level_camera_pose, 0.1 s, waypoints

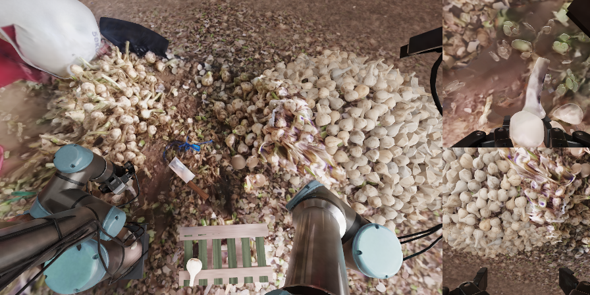R 393 328 312, -2 87 49, -100 0 -5, 88. L -387 799 144, 0 100 -2, -69 -1 -72, 40. Camera 893, -2 94 33, 100 2 0
R598582328498587549400500495088 L403700286500600498431499428040

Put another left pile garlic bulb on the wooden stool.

L403697286500600499431499428000
